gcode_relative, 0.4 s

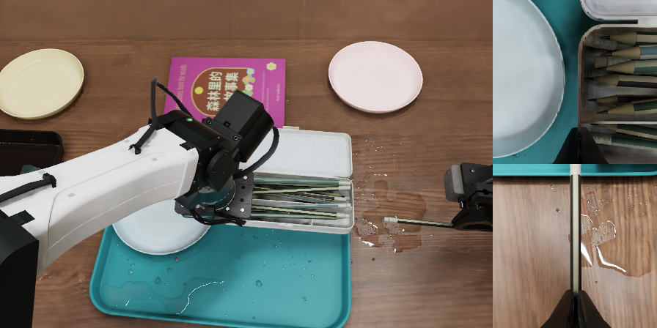R 280 -286 111, 5 49 -87, 100 -7 2, 5. L 312 61 91, 23 1 -97, -6 -100 -3, 2. Camera 1 -14 729, 52 5 -85, 4 -100 -4

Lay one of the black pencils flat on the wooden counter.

T1 G91 G1 X-1.5 Y-2.4 Z-43.6 A-0.3 B-0.1 C-0.2 S0.0
T2 G91 G1 X0.0 Y0.0 Z0.0 A0.0 B0.0 C0.0 S0.0
